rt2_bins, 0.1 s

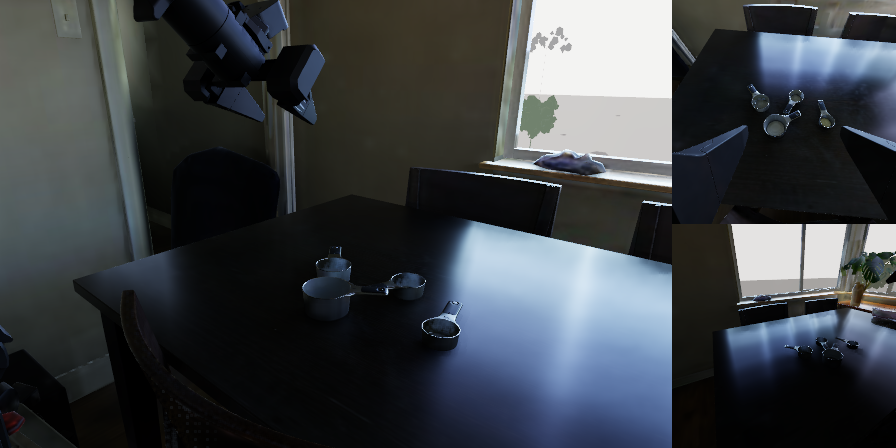R 388 10 352, 74 3 -68, 7 -100 3, 86. Camera -13 -424 405, 72 62 -32, 65 -76 0

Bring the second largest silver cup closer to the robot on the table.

0 143 134 122 126 133 136 0
